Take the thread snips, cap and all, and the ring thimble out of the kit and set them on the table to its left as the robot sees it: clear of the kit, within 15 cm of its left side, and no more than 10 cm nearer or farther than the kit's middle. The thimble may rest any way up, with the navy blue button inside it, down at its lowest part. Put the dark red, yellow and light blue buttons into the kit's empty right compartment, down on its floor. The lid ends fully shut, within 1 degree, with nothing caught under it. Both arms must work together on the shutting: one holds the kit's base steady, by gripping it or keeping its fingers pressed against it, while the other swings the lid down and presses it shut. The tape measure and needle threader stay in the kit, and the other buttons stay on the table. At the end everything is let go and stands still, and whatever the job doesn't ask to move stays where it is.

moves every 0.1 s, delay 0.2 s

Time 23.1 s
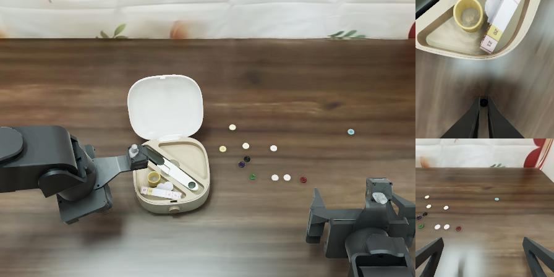C558 R551676338499539592600500501099e563671218 L459688337520598507532500405009e391606296

L499501501
L499504501
L499507501
L500510500
L500508499
L500507497
L499506496
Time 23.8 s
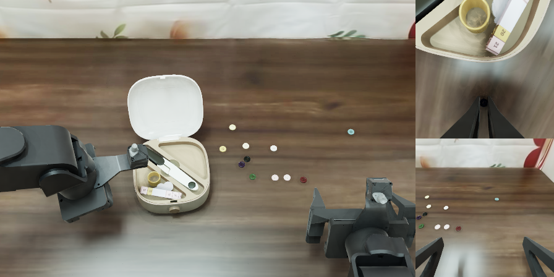C558 R551676338499539592600500501099e563671218 L459689338520598508532502405009e391606296

L500506496
L500506496498501500507
L500506496498501500507
L499504498499500500506
L500502499
